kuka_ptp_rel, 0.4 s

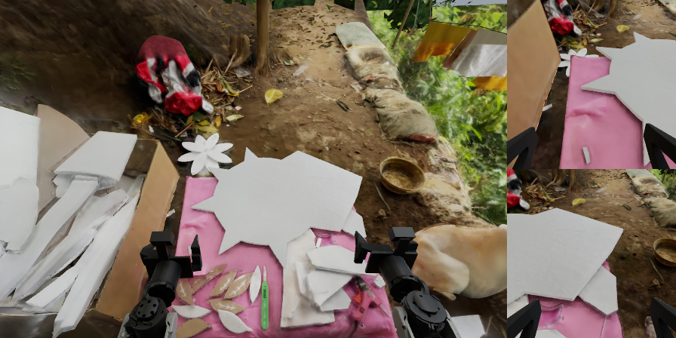R joints 31 -4 -4 126 -5 -25 0, 447 -259 158, 94 -2 -35, -2 -100 1, 89. L joints -32 4 3 -126 5 26 0, 441 251 155, 93 0 -36, 1 -100 1, 89. Torso joints -520. Base. Camera 159 61 767, 65 -1 -76, -1 -100 0

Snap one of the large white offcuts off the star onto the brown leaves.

SET_base({forward 17.7, left 0.4, turn_left 0.23})
